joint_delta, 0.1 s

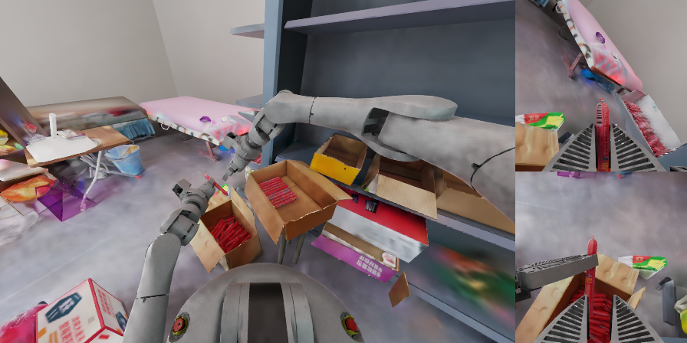R joints 41 -17 -91 -76 81 -54 10, 607 158 553, 26 50 -82, 91 -42 3, 29. L joints 65 -2 -6 -124 -54 27 26, 623 245 511, 96 2 -29, 24 -65 72, 15. Base. Camera 38 24 987, 81 0 -58, 0 -100 0

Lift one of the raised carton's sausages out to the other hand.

R512464522454479462528501 L493497499507485536541493 B500500500
